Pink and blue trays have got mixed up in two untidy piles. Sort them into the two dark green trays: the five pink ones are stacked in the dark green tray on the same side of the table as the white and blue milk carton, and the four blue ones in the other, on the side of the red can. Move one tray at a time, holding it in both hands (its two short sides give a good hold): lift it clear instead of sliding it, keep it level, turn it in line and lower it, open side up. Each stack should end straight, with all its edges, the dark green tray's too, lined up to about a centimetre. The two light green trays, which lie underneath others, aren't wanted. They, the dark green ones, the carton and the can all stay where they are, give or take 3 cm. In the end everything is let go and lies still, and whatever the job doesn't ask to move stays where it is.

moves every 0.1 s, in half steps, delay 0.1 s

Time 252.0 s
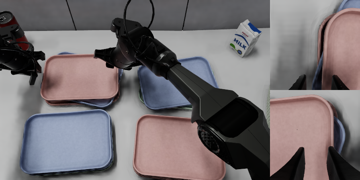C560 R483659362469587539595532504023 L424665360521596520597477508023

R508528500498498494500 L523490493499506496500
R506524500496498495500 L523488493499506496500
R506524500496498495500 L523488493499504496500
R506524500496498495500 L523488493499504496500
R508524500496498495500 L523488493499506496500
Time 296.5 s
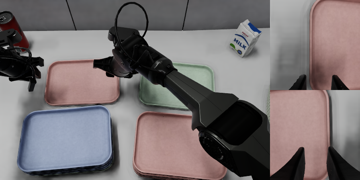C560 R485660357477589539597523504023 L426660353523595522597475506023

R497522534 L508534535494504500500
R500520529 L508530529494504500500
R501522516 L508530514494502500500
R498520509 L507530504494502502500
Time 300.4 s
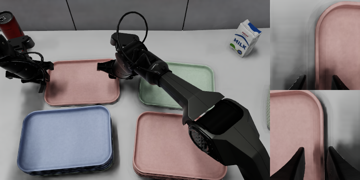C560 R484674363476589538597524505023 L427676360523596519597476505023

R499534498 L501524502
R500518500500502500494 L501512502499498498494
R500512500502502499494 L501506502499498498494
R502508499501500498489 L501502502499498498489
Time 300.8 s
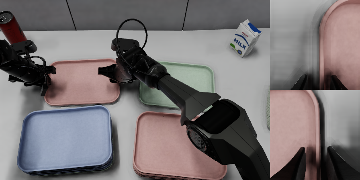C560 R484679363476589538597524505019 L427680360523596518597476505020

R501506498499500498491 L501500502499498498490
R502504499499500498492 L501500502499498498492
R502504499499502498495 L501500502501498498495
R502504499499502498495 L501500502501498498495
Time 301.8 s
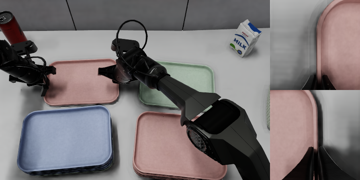C560 R484679363476589538597524504004 L427680359523596518597476504005

R527408492 L522402498
R553394483501502498500 L550386492502500499500
R576392474 L573384485
R586406465499504498500 L583396478501502498500
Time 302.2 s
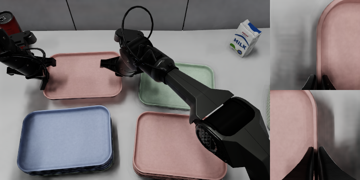C560 R489666362477589538597524504004 L432668359524595518597475503005

R586416461499504498500 L584408474499502498500
R583444455499506498500 L580436469499504498500
R578468453 L575458466
R568486455500504500500 L568476468502502499500
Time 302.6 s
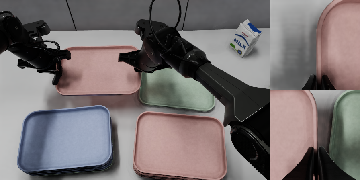C560 R503654355479590539597523500004 L446656354525595517597475500005

R565494452500504500500 L565484465500502500500
R567496452502504499500 L567486464502502499500
R569496449502504499500 L568486462504502499500
R567496445502504499500 L567486460504502499500
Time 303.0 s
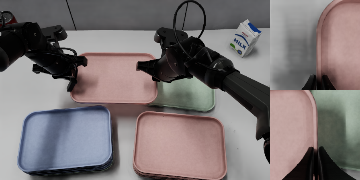C560 R515653347480590539597523497004 L458655348525596515597475497005

R565496444502504499500 L564486456504502499500
R563496442502504499500 L564486456502502499500
R562496441502504499500 L561486453502502499500
R561496437 L561486451
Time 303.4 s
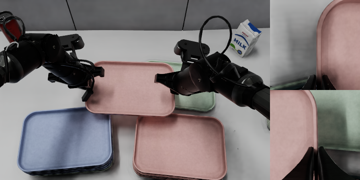C560 R526653337481590539597523493004 L469655340526596514597475494005

R559496437502504499500 L560488449504500499500
R556496436 L559488445504500499500
R556498434502502499500 L557488446501500498500
R556498434502502499500 L557488444
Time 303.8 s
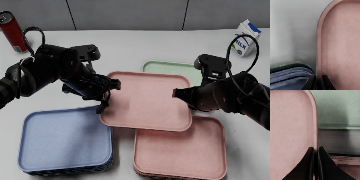C560 R536652326482590540597523491004 L479654331526596514597475491005

R553500433502502499500 L556492442501500498500
R552502433 L554494441
R552502433502500499500 L554494441
R533500457 L535492461
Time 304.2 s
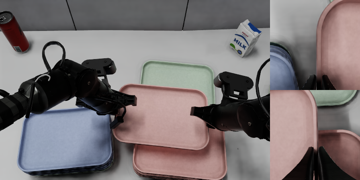C560 R545653315483590540596524488004 L488655320526596513596475489005

R529502463 L530494466501496498500
R527504463 L528498467
R528506459 L529500465
R525506464 L526498468
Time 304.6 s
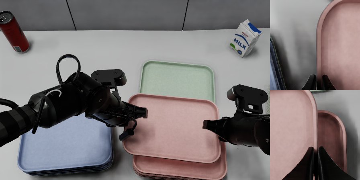C560 R551654308483590541596524488004 L494655314526596513596476488005

R519504472501498498500 L520496476
R513502482 L514494483
R508504485 L509498489
R507508490 L510502491
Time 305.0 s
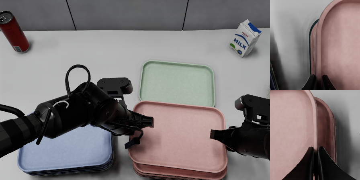C560 R554655303483590541596524488004 L497656309526596513596476488005

R507510490 L508506491
R507512490 L509506493
R507514490 L510506493
R507512490 L509506495
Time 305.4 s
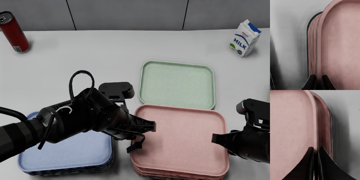C560 R555656301483590541596523488004 L498658307526596514596476489005

R505508494 L508502498
R503504497 L505498503
L503496503
L503496503
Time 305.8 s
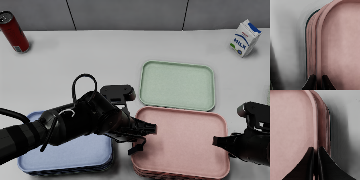C560 R555657301483589541596524488004 L498659306526596514596476489005

L503496503
L503496503
L503496503
L503496503
L503496503
L503498503
L501498504
L501498504
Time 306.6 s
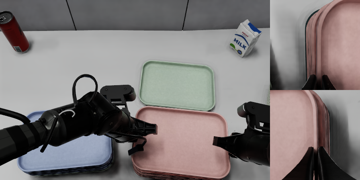C560 R556657301483589542597523489004 L498659306526596514596476489005

L501498504
L501498504
L501498504
L501498504
L501498504
L501498504
L501498504
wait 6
R502510499 L502508501
R502520501 L504518501
R502526501 L504522501
R501530502 L501526498
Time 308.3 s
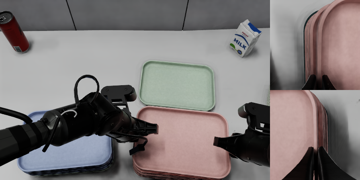C560 R556659301484589543597523488004 L499660307526595515596475489005

R498526501 L499522496
R498522499 L497518497
R498514499496498501515 L497512497500498500514
R498510499496498501515 L497508497500500500514
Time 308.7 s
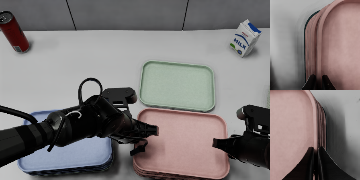C560 R557661301484589542597523489006 L500662307526595515596475490007

R498506501498500501510 L496506495499502502509
R499504502 L489508491500508506500
R499504502 L488510489498510507500
R499504502 L488510489498510507500
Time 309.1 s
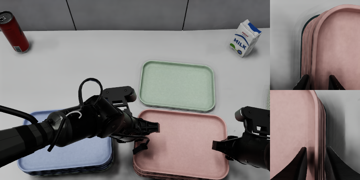C560 R556662300483589541597522491018 L501662308528595517596473494018

R499480504 L488488489498510507500
R499458504 L488466487498510507500
R498424499505504503517 L485436463502510508516
R498402494509506504517 L483412440508508506516
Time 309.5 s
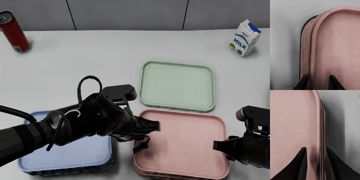C560 R556659300484590541597522491022 L501659308528594517596472495022

R497406484515508502534 L481418420512506507534
R499420475519508501526 L479434414517506508526
R499450484515508500514 L478472438512506511514
R500472494509506502500 L477498463506508513500
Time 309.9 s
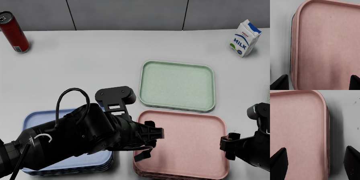C560 R556646296485586548597522491059 L502644299531592525595470494059

R499488502 L476512482502508514500
R497490505 L477514484499510513500
R497492505 L479514483499510513500
R497492505 L479514485499512513500
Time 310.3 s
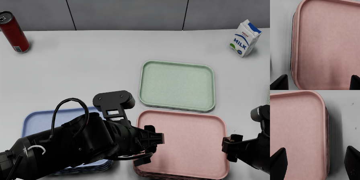C560 R557644296486586550597522490059 L501643297530591527595470495059

R497492505 L479514485499510513500
R495492506 L479514485499512513500
R495492506 L479514485499510513500
R497492505 L479514485499510513500
R497492505 L479512485499510513500
R497492505 L479512485499512513500
R495492506 L479512485499512513500
R495492506 L479514485499512513500
R497492505 L479514485499510513500
R497492505 L481514485499510513500
R497492505 L481512485499510513500
R497492505 L479512485499512513500
R497492505 L480514487499512513500
R497492505 L480512487499512513500
R495492506 L480512487499510513500
R495492506 L480512487499510513500
R497492505 L480512487499510513500
R497492505 L482512487499512513500
R497492505 L482512487499512513500
R495492506 L484510488501510510500
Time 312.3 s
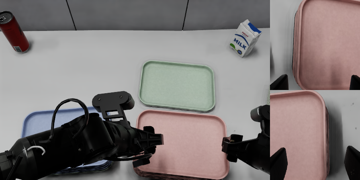C560 R557644296485586550597522490059 L500643297529592526596472494059

R497492505 L487510489500508508500
R497492505 L487510489500508508500
R497492505 L487508491500508506500
R495492506 L487508491500508506500
R495492506 L487508491500508506500
R497492505 L489508491500508506500
R497492505 L490508493500508506500
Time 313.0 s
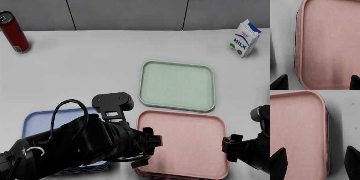C560 R557644296485586550597522490059 L500643296528592526596473493059

R497492505 L492506494500506506500
R497492505 L492506494499504504500
R497492505 L492506494499504504500
R495492506 L492506494499504504500
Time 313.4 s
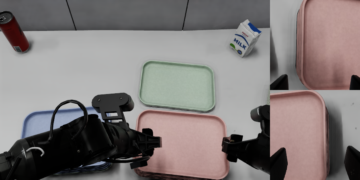C560 R557644296485586550597522490059 L499644296528592526596473492059

R495492506 L492504494499504504500
R497492505 L492504494499504504500
R497492505 L492504494499504504500
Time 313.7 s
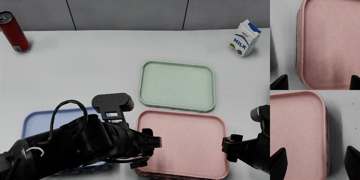C560 R557644296485586550597522490059 L499644296528592526596473492059

done
